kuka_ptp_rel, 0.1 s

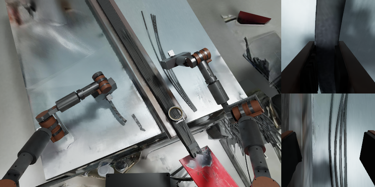R joints -31 70 59 -62 37 74 6, 727 -197 196, 53 23 -82, 40 -92 0, 51. L joints -139 -86 148 -63 -43 89 83, 560 174 55, 0 -1 -100, -64 77 -1, 12. Camera 72 -30 1315, 37 0 -93, -2 -100 -1

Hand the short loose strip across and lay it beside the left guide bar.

R: GRIP(52.0)
L: PTP_REL {A1 0.18, A2 0.13, A3 -0.11, A4 -0.15, A5 0.16, A6 -0.11, A7 0.03}
L: GRIP(5.6)
